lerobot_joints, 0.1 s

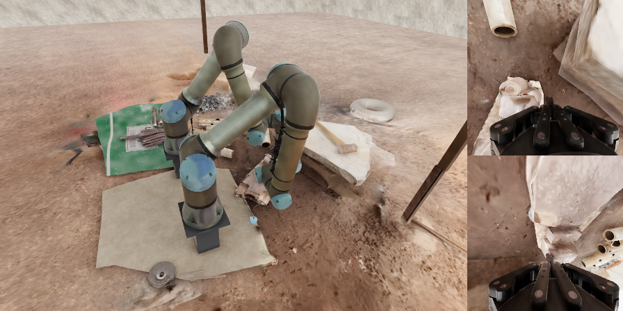R joints 81 -37 133 -200 -42 -47, 483 32 -106, 26 72 -64, -75 57 33, 0. L joints 54 -53 121 -164 -81 89, 525 65 -102, 17 7 -98, 82 -57 10, 0. Camera -105 -828 732, 29 74 -60, 93 -36 0
{"right_j1.pos": 81.2, "right_j2.pos": -36.9, "right_j3.pos": 132.7, "right_j4.pos": -199.7, "right_j5.pos": -41.7, "right_j6.pos": -46.6, "right_grip.pos": 0, "left_j1.pos": 54.1, "left_j2.pos": -53.0, "left_j3.pos": 121.3, "left_j4.pos": -163.9, "left_j5.pos": -81.3, "left_j6.pos": 89.5, "left_grip.pos": 0}

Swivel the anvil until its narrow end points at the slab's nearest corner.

{"right_j1.pos": 78.5, "right_j2.pos": -40.3, "right_j3.pos": 134.1, "right_j4.pos": -194.4, "right_j5.pos": -45.2, "right_j6.pos": -50.2, "right_grip.pos": 0, "left_j1.pos": 53.3, "left_j2.pos": -51.8, "left_j3.pos": 118.1, "left_j4.pos": -161.5, "left_j5.pos": -84.1, "left_j6.pos": 89.1, "left_grip.pos": 0}
